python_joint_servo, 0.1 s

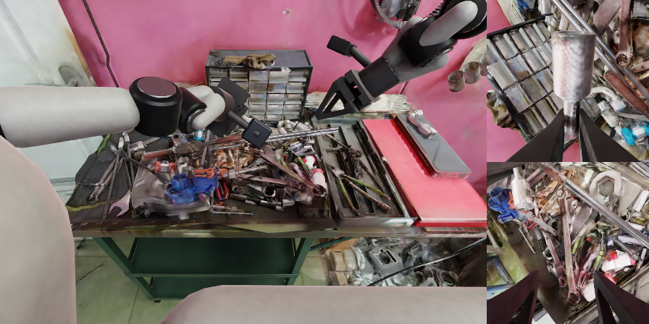R joints -78 59 -65 -101 83 52 -31, 489 -108 223, 13 63 -76, 71 -60 -37, 49. L joints -64 65 -71 -129 -31 19 -31, 524 71 193, 67 -36 -65, -41 55 -73, 12. Torso joints 540. Base. Camera 65 61 505, 70 0 -71, 1 -100 0
right.servo_j([-1.360, 1.030, -1.137, -1.761, 1.446, 0.904, -0.548])
right.gripper.move(0.049)
left.servo_j([-1.111, 1.127, -1.247, -2.247, -0.545, 0.334, -0.538])
left.gripper.move(0.012)
torso.move(0.540)
base.move(0.000, 0.000, 0.000)

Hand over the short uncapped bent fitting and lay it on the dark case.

right.servo_j([-1.372, 0.991, -1.131, -1.778, 1.492, 0.916, -0.533])
left.servo_j([-1.076, 1.129, -1.254, -2.273, -0.545, 0.367, -0.455])
left.gripper.move(0.000)
